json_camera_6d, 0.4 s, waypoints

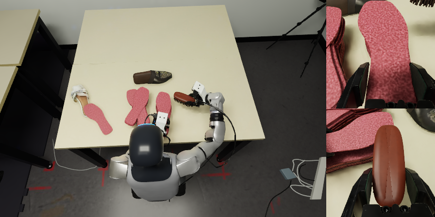R 133 -50 1019, -74 -3 68, 42 -81 42, 43. L -4 51 1027, 13 -57 81, 98 21 -2, 56. Camera 1031, -1 -46 -89
{"right": {"position": [0.133, -0.050, 1.019], "rotation": [-0.531, -0.591, -0.608, 0.419, -0.806, 0.418], "gripper": 0.043}, "left": {"position": [-0.004, 0.051, 1.027], "rotation": [0.160, -0.798, -0.581, 0.978, 0.209, -0.017], "gripper": 0.056}}

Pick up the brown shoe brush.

{"right": {"position": [0.092, -0.035, 1.019], "rotation": [-0.523, -0.537, -0.662, 0.297, -0.843, 0.449], "gripper": 0.000}, "left": {"position": [-0.002, 0.054, 1.035], "rotation": [0.148, -0.809, -0.568, 0.983, 0.182, -0.003], "gripper": 0.045}}
